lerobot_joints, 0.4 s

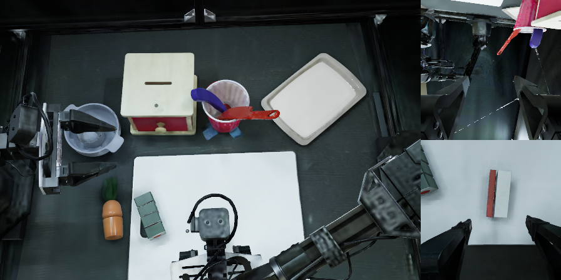R joints 27 36 -21 -25 89 121, -144 -13 90, 47 -1 -88, 2 -100 3, 61. L joints 4 -43 74 -1 -23 -3, 27 162 215, 6 -98 -17, 99 8 -9, 61. Camera -215 -2 866, 35 -1 -94, -4 -100 0
{"right_j1.pos": 26.8, "right_j2.pos": 35.8, "right_j3.pos": -20.5, "right_j4.pos": -25.3, "right_j5.pos": 88.6, "right_j6.pos": 121.4, "right_grip.pos": 100, "left_j1.pos": 3.7, "left_j2.pos": -42.6, "left_j3.pos": 74.1, "left_j4.pos": -1.4, "left_j5.pos": -22.8, "left_j6.pos": -3.4, "left_grip.pos": 100}

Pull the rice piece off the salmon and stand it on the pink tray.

{"right_j1.pos": 28.7, "right_j2.pos": 41.0, "right_j3.pos": -26.2, "right_j4.pos": -29.4, "right_j5.pos": 95.5, "right_j6.pos": 128.2, "right_grip.pos": 100, "left_j1.pos": 3.7, "left_j2.pos": -42.6, "left_j3.pos": 74.1, "left_j4.pos": -1.4, "left_j5.pos": -22.8, "left_j6.pos": -3.4, "left_grip.pos": 100}
